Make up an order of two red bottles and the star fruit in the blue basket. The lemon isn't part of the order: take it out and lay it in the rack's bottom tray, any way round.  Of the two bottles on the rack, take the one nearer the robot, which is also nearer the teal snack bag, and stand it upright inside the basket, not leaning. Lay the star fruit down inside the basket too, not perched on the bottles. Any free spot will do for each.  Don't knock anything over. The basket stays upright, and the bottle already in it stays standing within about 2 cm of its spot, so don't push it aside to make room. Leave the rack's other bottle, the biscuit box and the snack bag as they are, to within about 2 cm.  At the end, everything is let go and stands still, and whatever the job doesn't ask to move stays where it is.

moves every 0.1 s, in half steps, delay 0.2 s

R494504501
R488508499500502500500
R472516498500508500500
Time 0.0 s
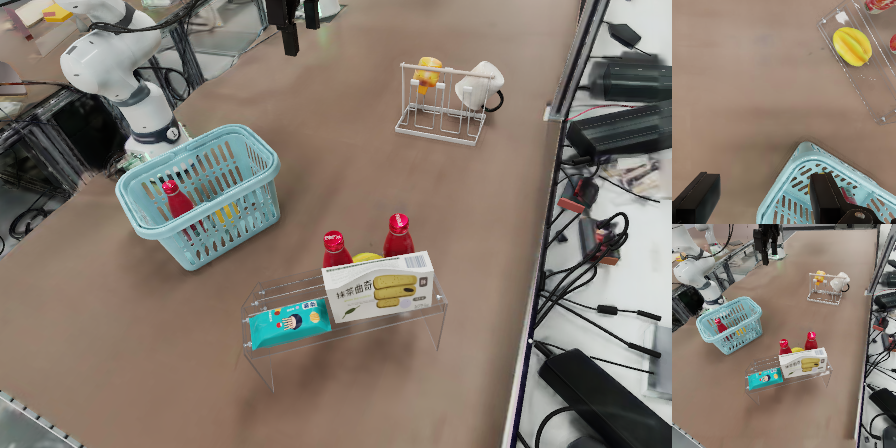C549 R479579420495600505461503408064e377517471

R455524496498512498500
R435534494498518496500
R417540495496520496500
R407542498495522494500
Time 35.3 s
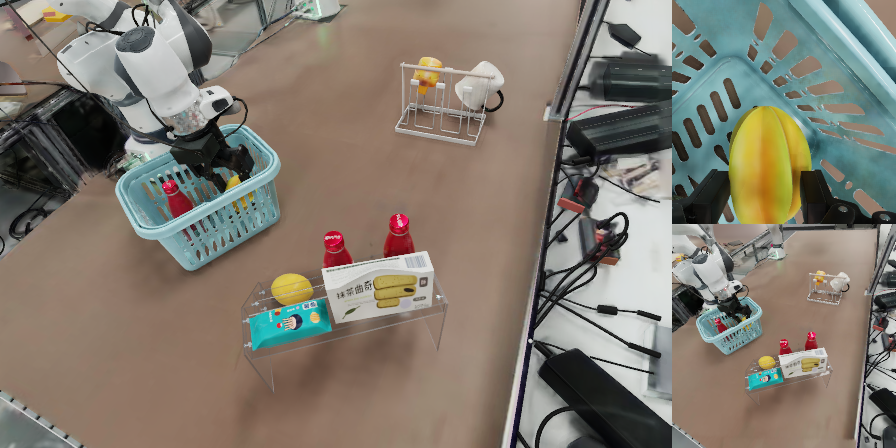C549 R426658419516599502597484484050e350516481

R497496510
R499494506
R500494504
R500494502
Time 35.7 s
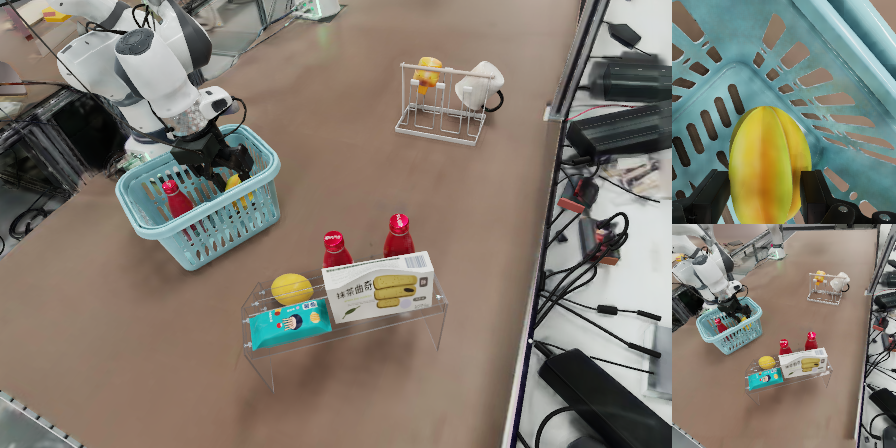C549 R426659420517599503598484486050e349516482

hold
hold
hold
hold
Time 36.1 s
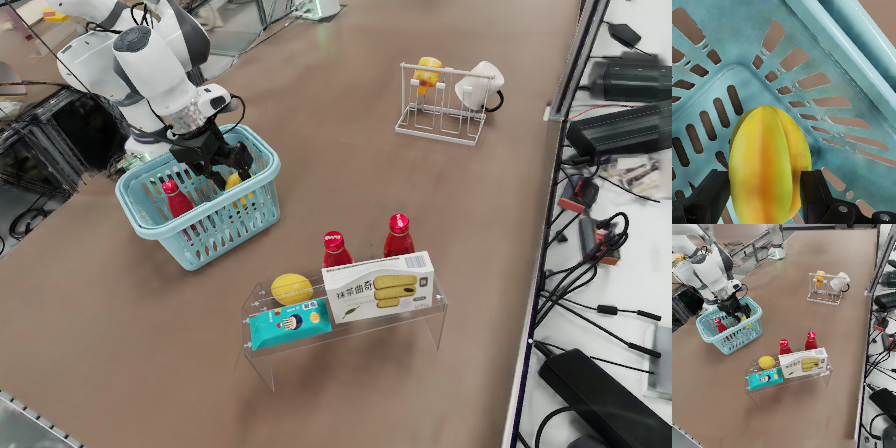C549 R426658420518598502598483486050e348516482

hold
R498520498
R498538496
R499554492
R501564486
R501564484
R498560482
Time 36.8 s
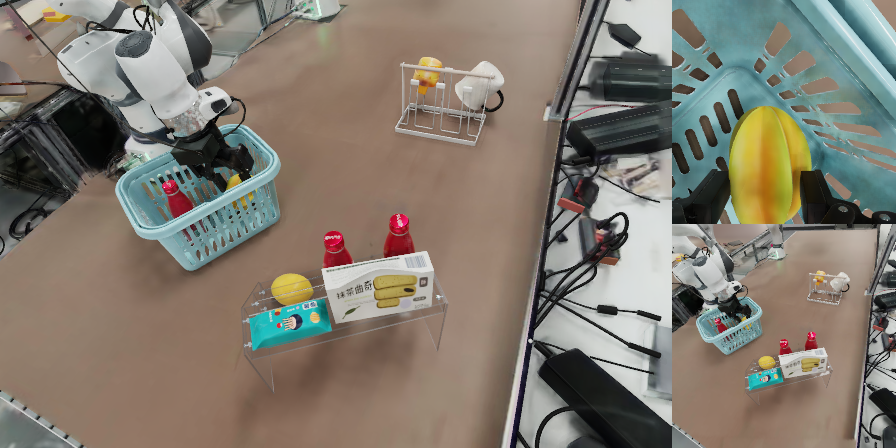C549 R426662421518598504597482486050e351516480

R498548482
R500538482
R502528480
R504520480
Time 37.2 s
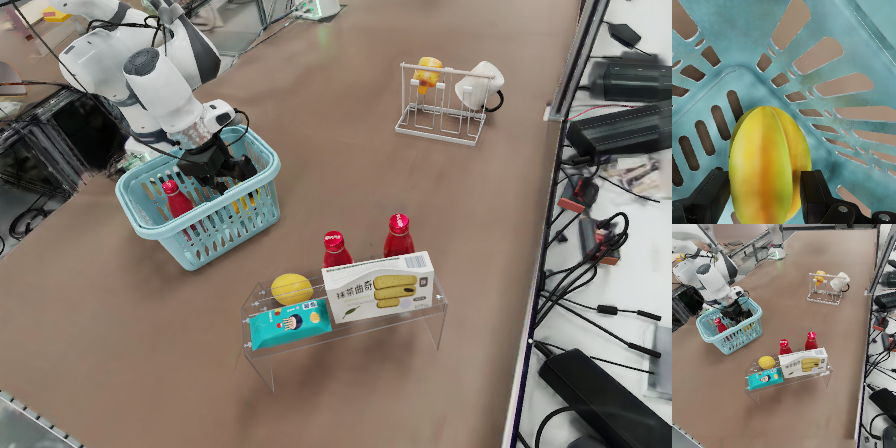C549 R425669422518598504598483486050e357516474

R504514478
R504510478
R502508478496502502514
R502508480496502502514
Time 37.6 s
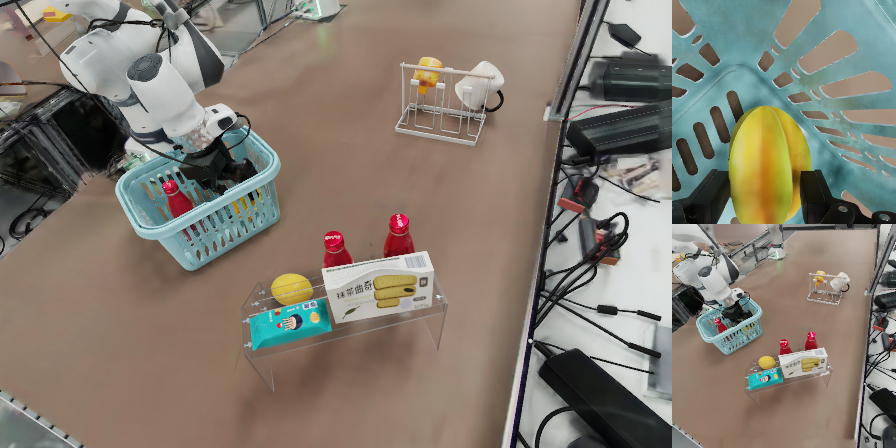C549 R425670422517598505598483486050e360516472

R502508480496502502514
R500508482498502502509
R501508488
R499504494
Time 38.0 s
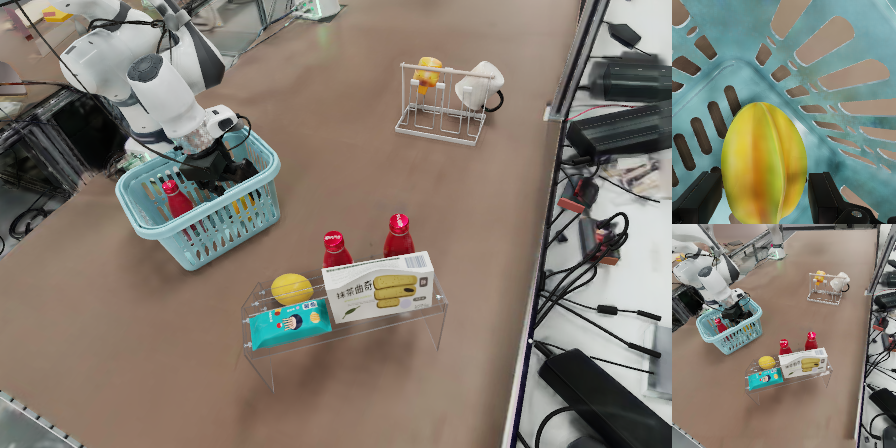C549 R426670420517598503598483485064e361516472

hold
hold
hold
hold
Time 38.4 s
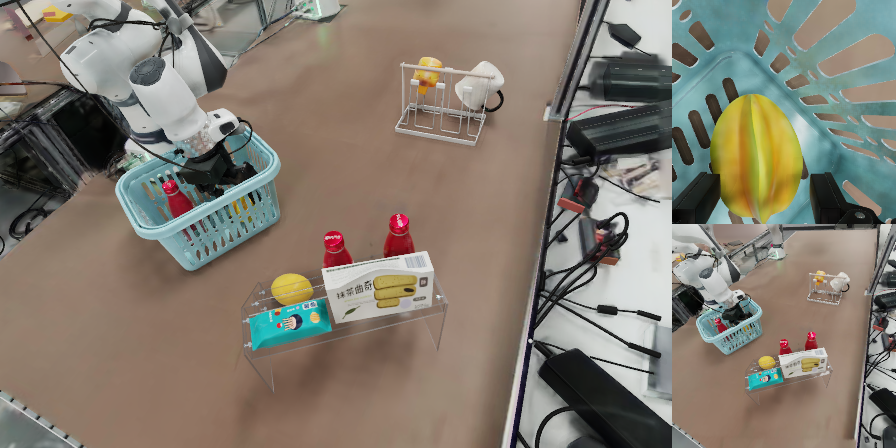C549 R426671419516599503598484485064e363516471

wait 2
R500498502
hold
R500492502
R500486502
R500468502
R498452502
R497426506502502498494
R495404508502502498494
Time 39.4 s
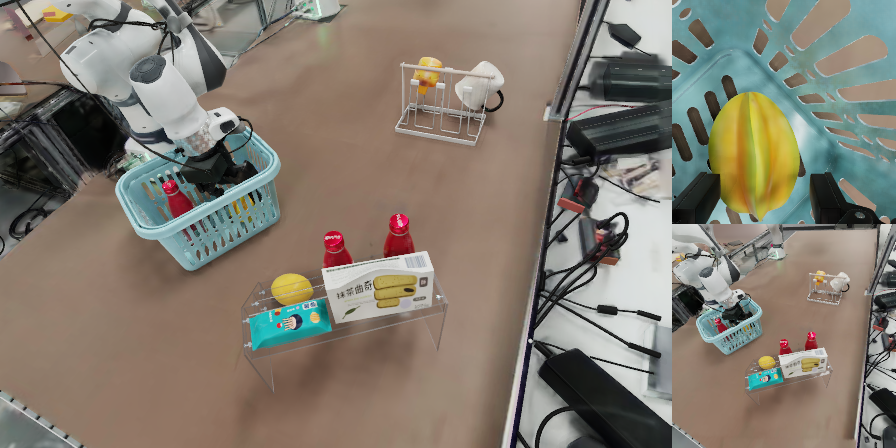C549 R426670418516599502598484487064e361516472

R493380507
R489364507
R493358495
R499360484500506502500
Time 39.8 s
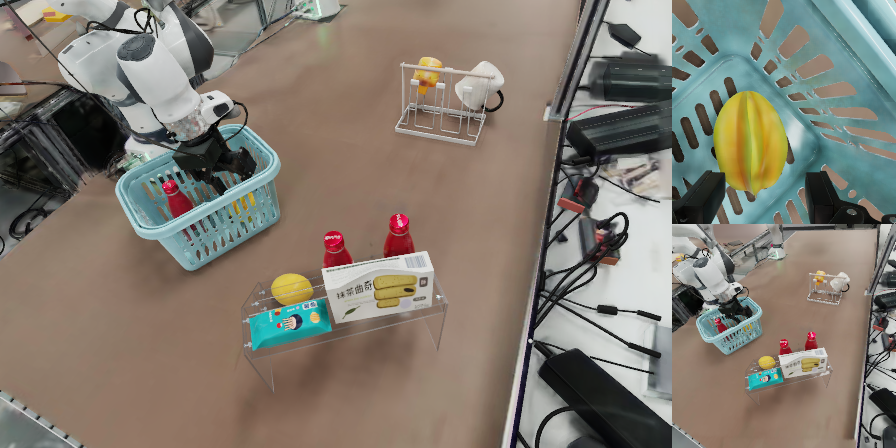C549 R427656418517598503598483488057e348517481

R513372461501506506500
R527386439501506508500
R541402418501506512500
R552414403501506514500
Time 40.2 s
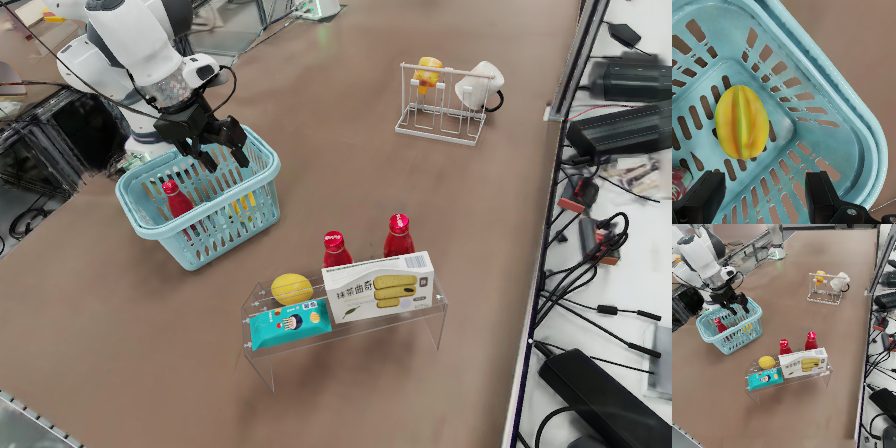C549 R430635413520598502597481487057e339519489

R561428394503506516500
R567438390503506516500
R567454398504506518500
R566466410505506516500
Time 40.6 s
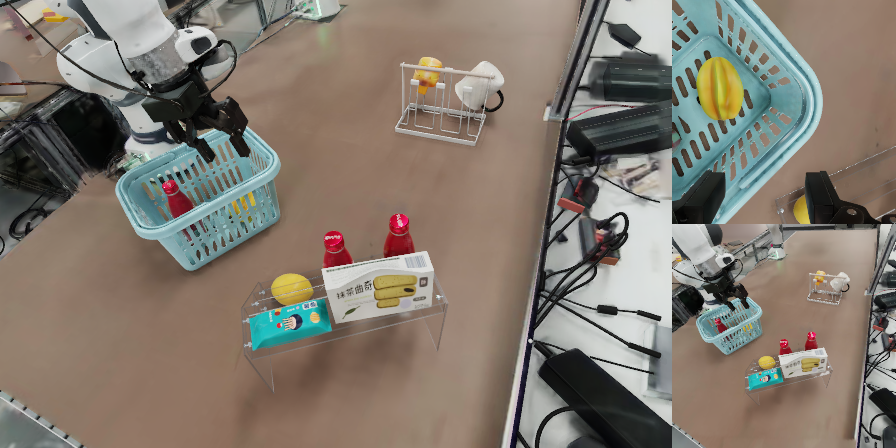C549 R437620400518598500597482486057e345517484

R569480418505506516500
R570490424505506514500
R572494425507506513500
R574498427507506513500
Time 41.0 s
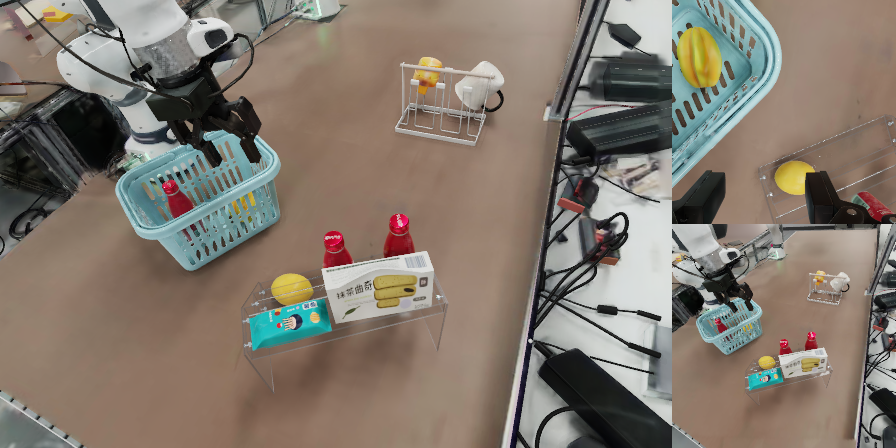C549 R446614386514599499598486484057e358516475

R578500427507506511500
R580500429507506511500
R582504431507508509500
R584506430507508509500
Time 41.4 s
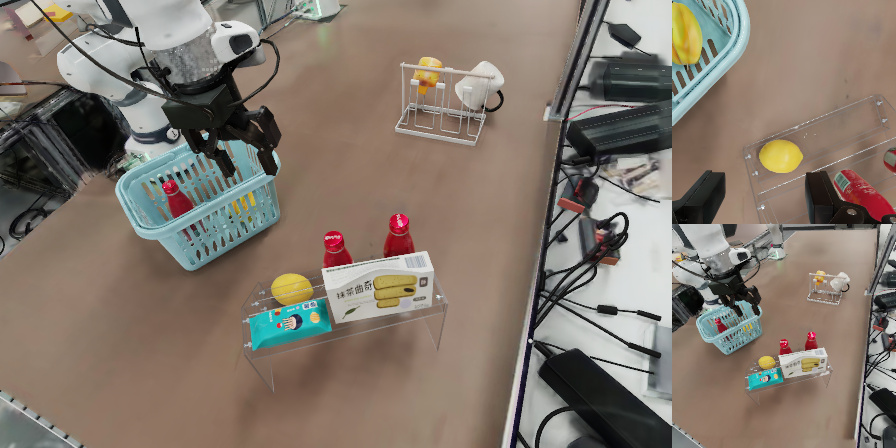C549 R455612375510600498598490483057e370517466

R584508432507508509500
R584510432509506509500
R586512432509506509500
R584514430509508509500
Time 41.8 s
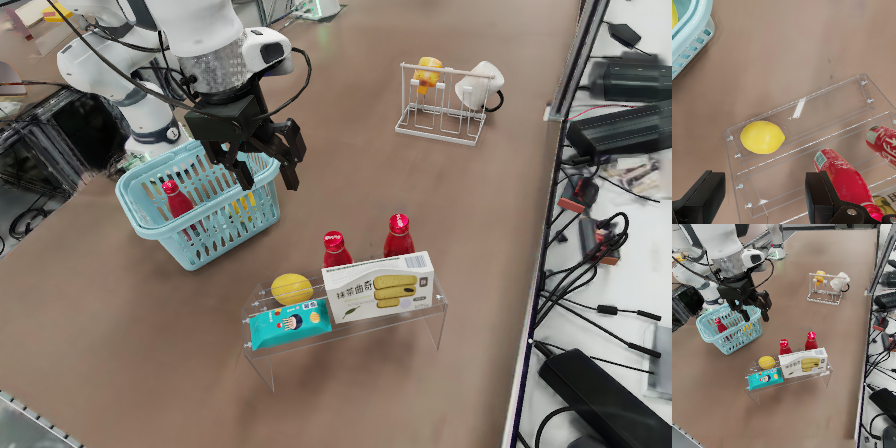C549 R465611365506600497598493482057e382522458

R564516448507506507500
R558516453507506505500
R553516459508506505500
R551512463508506503500
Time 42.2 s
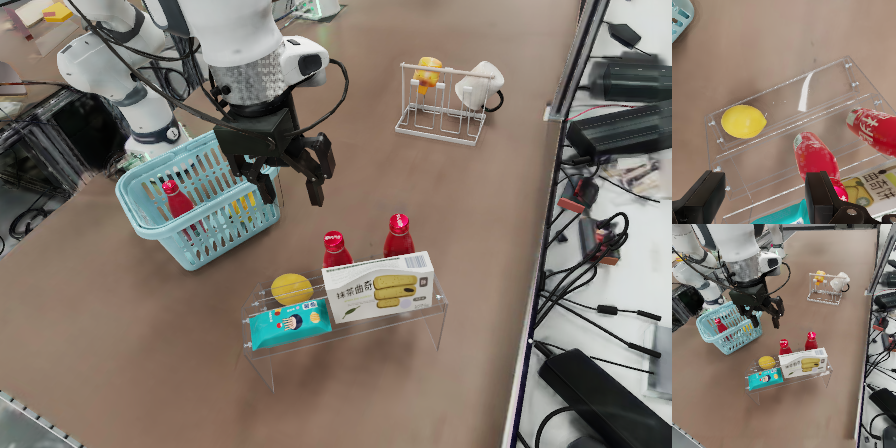C549 R474611356503600497598497481057e393528450

R542512472508506503500
R538514479508506501500
R537516483508506501500
R535516485510506501500
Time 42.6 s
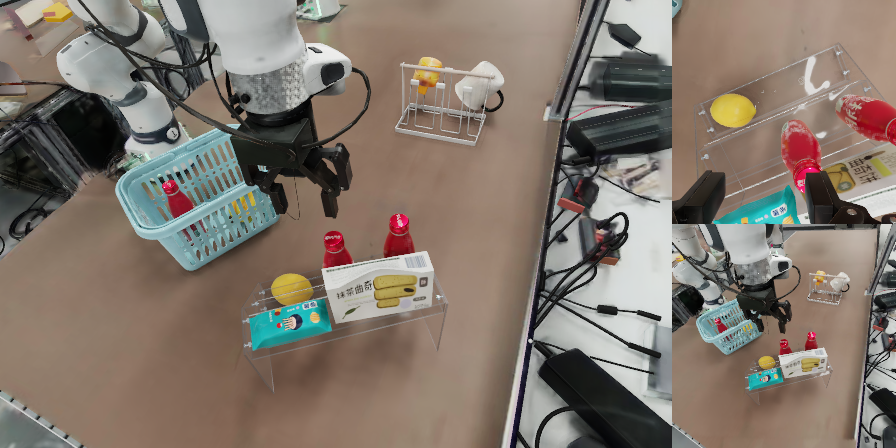C549 R479611351501600496598498480057e399534445

R531516487510506501500
R529518489510504501500
R526518494508504499500
R526518496508504499500
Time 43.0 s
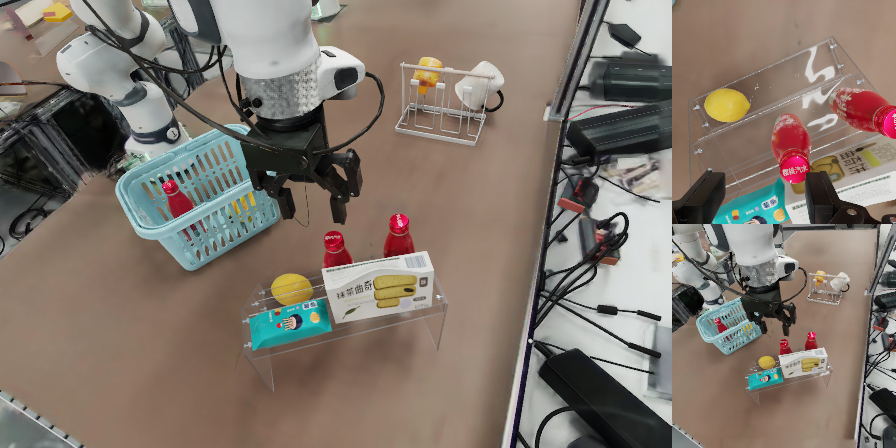C549 R481610348500600497598500479057e402538442

R526518498510504499500
R522516500510504499500
R520518500510506499500
R516518505510506499500
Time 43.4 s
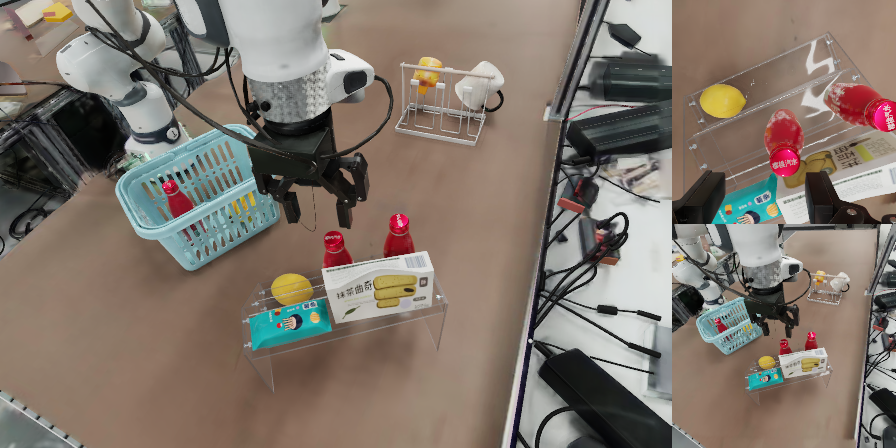C549 R483610346499600496598500479057e404541440

R515520507510504499500
R513518509510504499500
R511518511510504499500
R509516507508504499500
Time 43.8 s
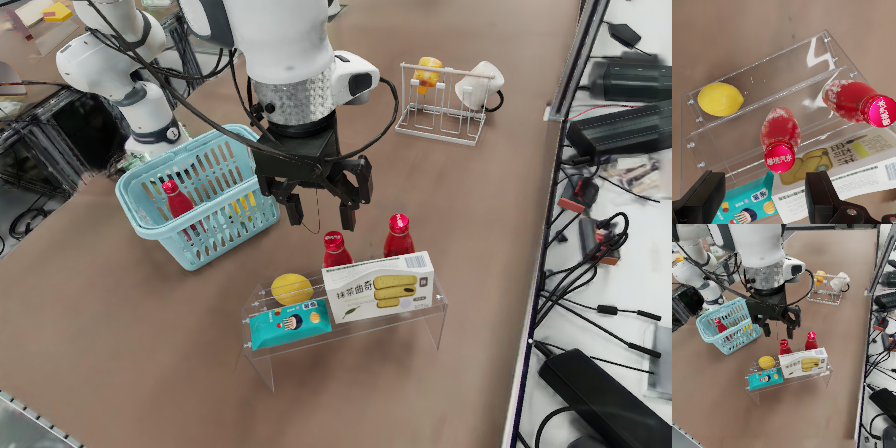C549 R484611346499600497598500479057e405543438

R506512503
R504506502
hold
hold
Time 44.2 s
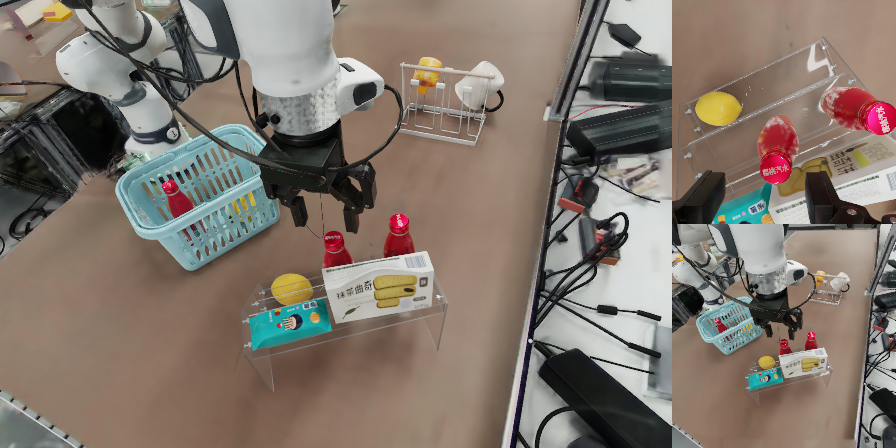C549 R485613346499600501597501477057e406545437

R498496502
R498498502
hold
hold
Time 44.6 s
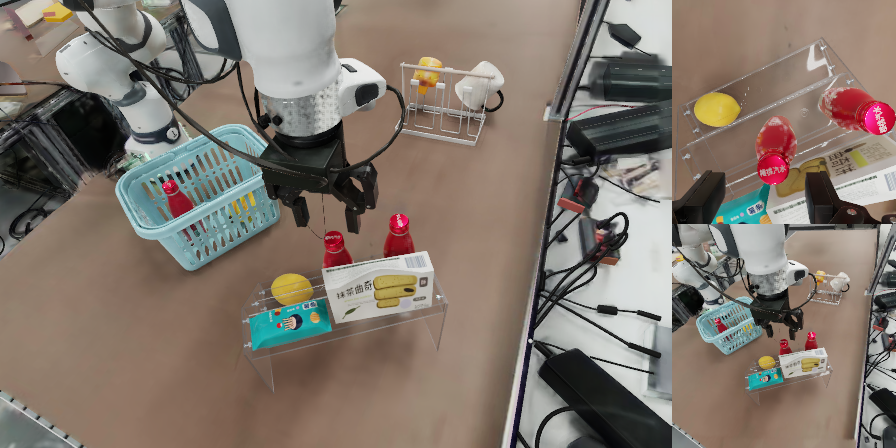C549 R486613346499600501597501477057e406545436

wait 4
R498516498
R497532494
R499548490
R503558484
R506558481
R509552483496498496500
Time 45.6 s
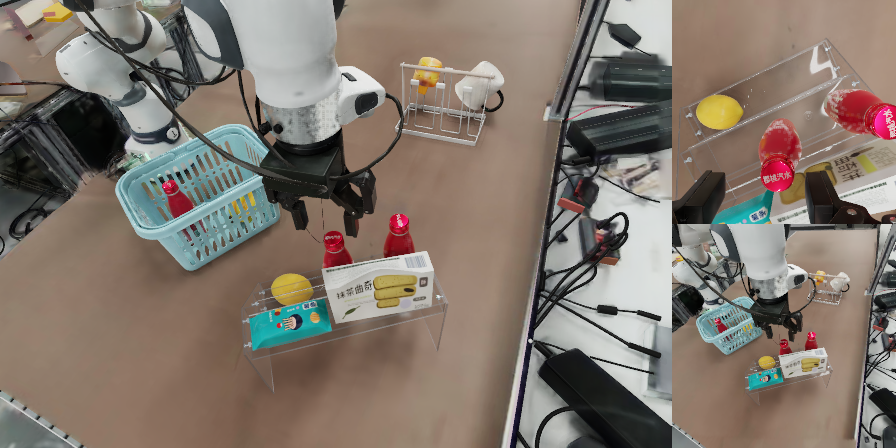C549 R485617347498600502597502476057e407546436

R509540487496498496484
R507528489496498496484
R505518492496498496487
R505510490496498496494
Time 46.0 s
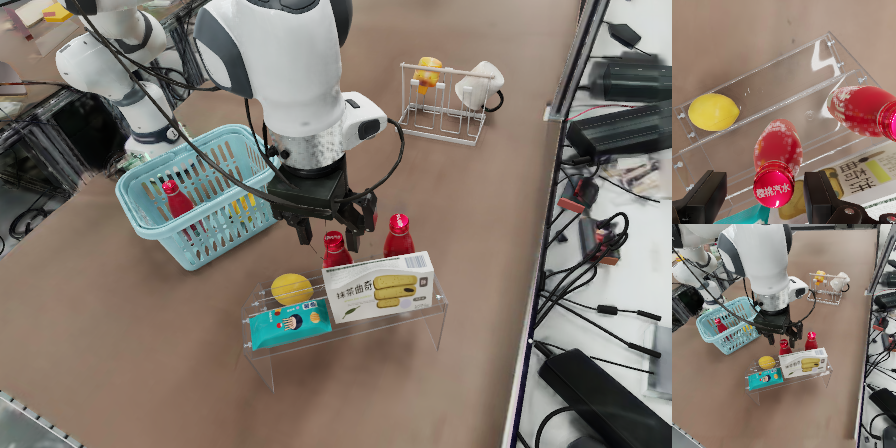C549 R485624346498600502597502476048e407547436

R505506492496498496460
R505504492496498496460
R505504492496498496460
R503504492496498496467
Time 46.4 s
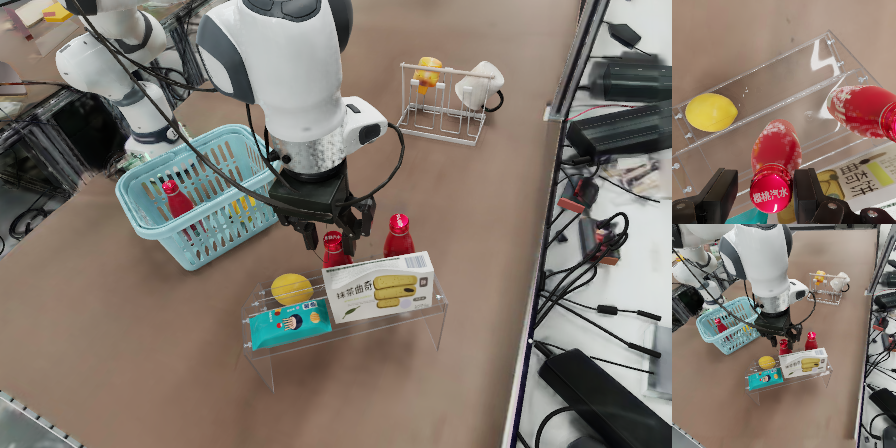C549 R485625345498600502597502476033e407547436

R501504494498498498470
R500504496498498498470
R498504496498498498470
R498504498
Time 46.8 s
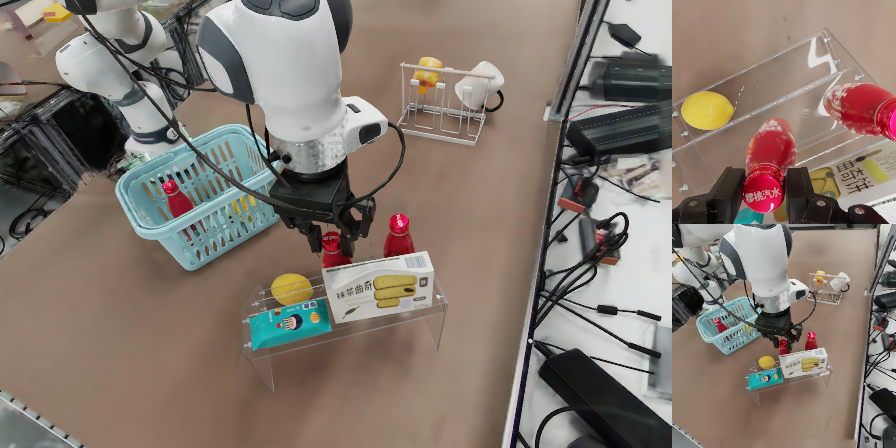C549 R486624345500600501597501476030e407546436

R498504498
R498504498
R498504498
R498498498
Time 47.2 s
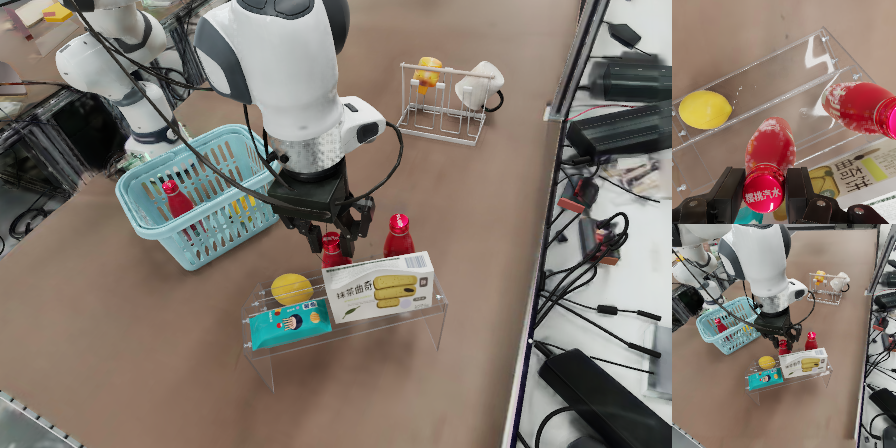C549 R486624345501600500597499476030e406545436

R498492498
R498472498
R498454498
R491432509
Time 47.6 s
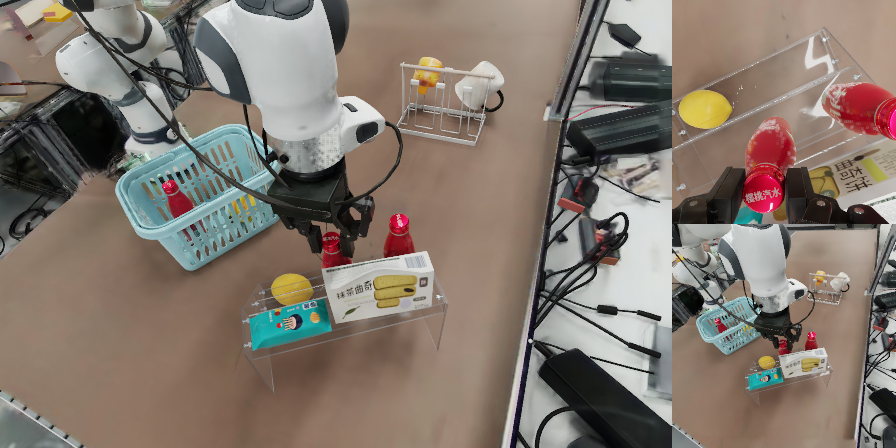C549 R486624345501600500597499477030e406545436

R482412522
R466402543
R451400560
R434410574
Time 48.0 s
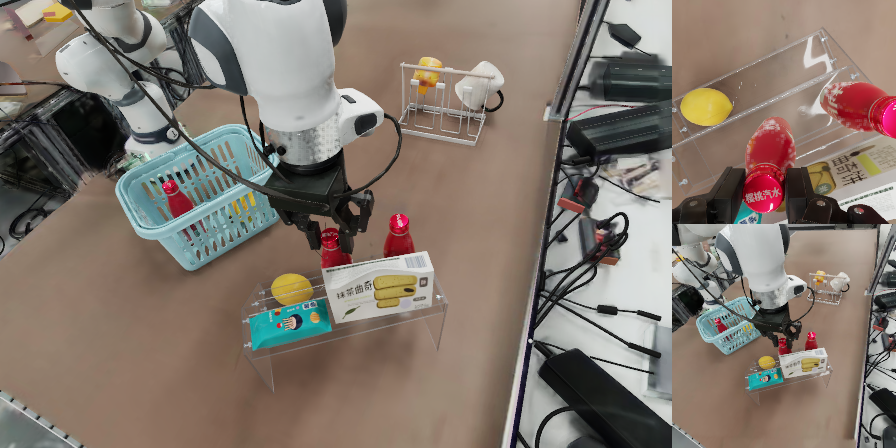C549 R485619345501600499597498478030e404542438

R423422585
R416434590
R413442588
R415446584
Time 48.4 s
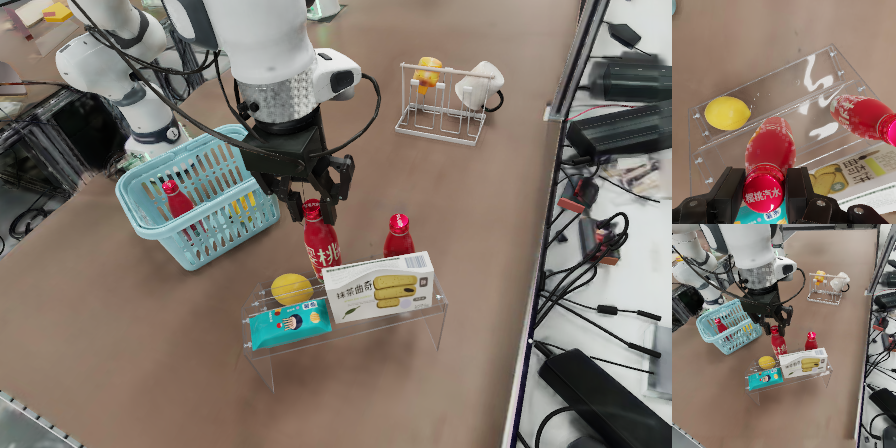C549 R478610353501600500598499478030e397533445

R417446580
R416446578
R418446575
R420446575
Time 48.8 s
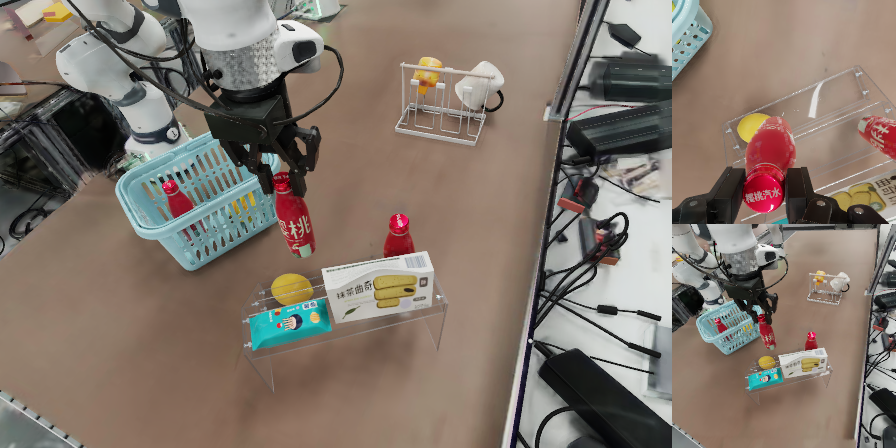C549 R466606364499600501598501479030e387525454

R420446573498506498490
R422446571498506498490
R424444571498508498490
R424444569496508498490
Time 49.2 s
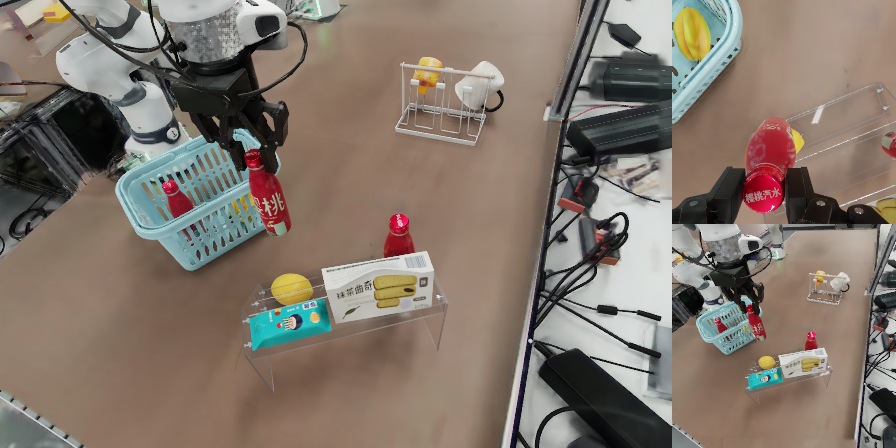C549 R456602374499600502598501480030e376519463

R424444569496508498490
R420446571498508498490
R418448573498508498490
R416450574500510498490
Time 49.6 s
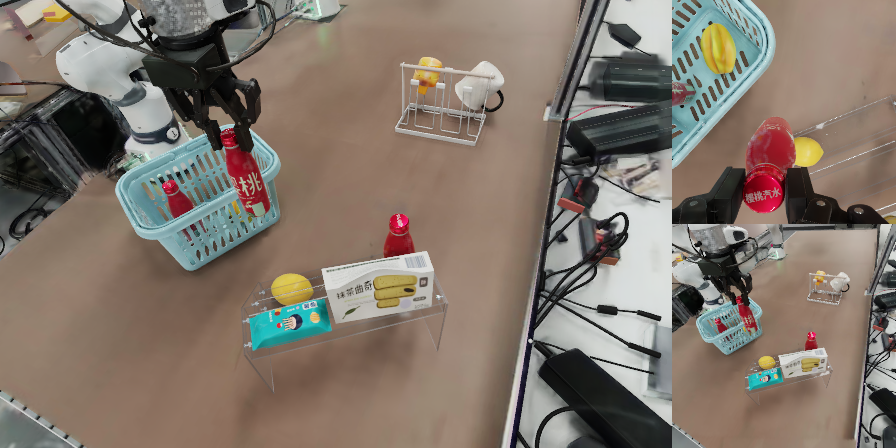C549 R446598383499600500598501481030e365516472

R414456576500510500490
R414460576500510500490
R414464574500510500490
R414466574500508500490e399522565
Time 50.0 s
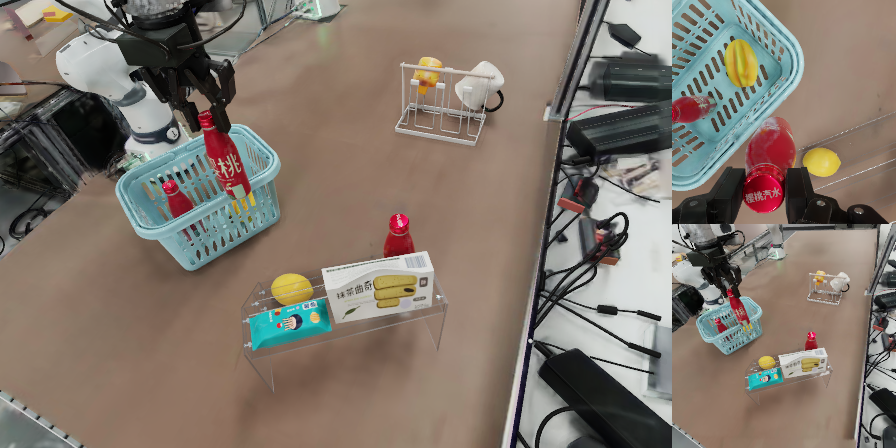C549 R437596392500600500598500481030e355516480

R412466574500508498490e399528565
R414464574500510498490
R416464574500510498490
R418464571500510496490
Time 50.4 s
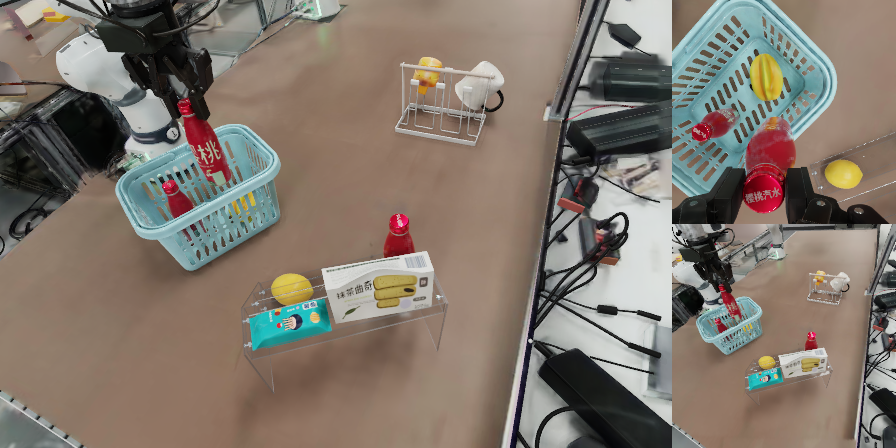C549 R424595403499600500598501481030e342519490

R423466565500508496490
R436466552500508496490
R444466543500510498490
R451466536502510498490
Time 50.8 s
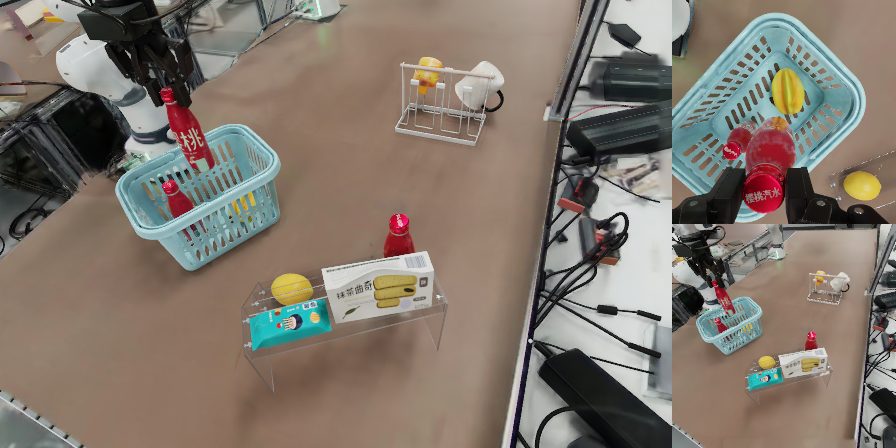C549 R415594412499600500598501481030e332523499

R456468530502510498490
R462468523502510498490
R466466519500510498490
R473466514500510500490
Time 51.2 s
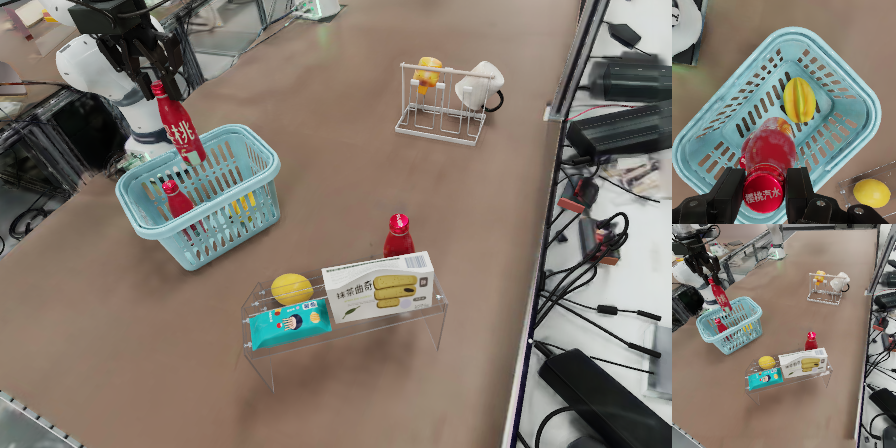C549 R410594417500600500598500481030e326527504

R473466512500510500490
R475466512502510500490
R473464514502510500490
R473464514502510500490
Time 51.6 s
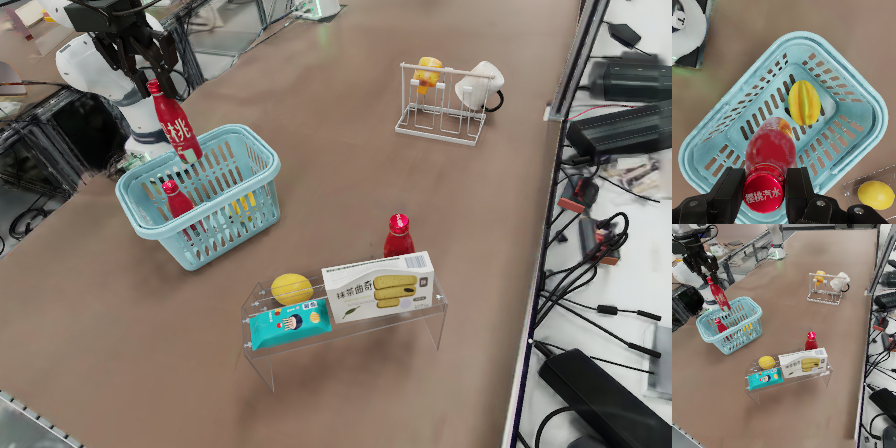C549 R408594419500600499598500481030e323529506

R477464510502508498490
R481464508500508498490
R482464504500508500490
R484466501502508500490
